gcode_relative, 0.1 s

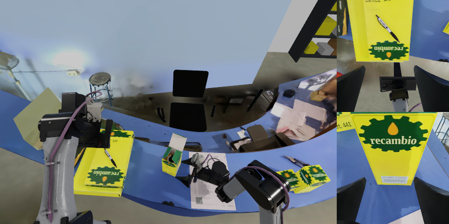R 299 16 46, 35 93 -10, 94 -35 -2, 86. L 272 350 303, 47 0 -88, 0 -100 -1, 87. Camera -63 73 885, 66 2 -75, 4 -100 1

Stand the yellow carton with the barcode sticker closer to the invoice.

T1 G91 G1 X1.0 Y3.2 Z-0.3 A-0.1 B0.1 C-0.1 S87.0
